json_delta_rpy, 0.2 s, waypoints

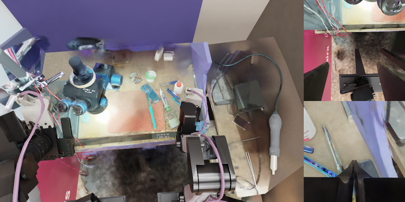R 381 -250 30, 82 -40 -41, -37 -92 14, 0. L 199 215 295, 61 -1 -79, -2 -100 0, 79. Camera 39 -48 884, 41 -2 -91, -8 -100 -1

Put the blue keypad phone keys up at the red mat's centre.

{"right": {"position": {"x": -5.4, "y": 5.2, "z": 22.6}, "rotation": {"roll": 0.7, "pitch": 1.4, "yaw": 1.1}}, "left": {"position": {"x": 0.1, "y": 0.1, "z": 0.0}, "grip": 0.92}}
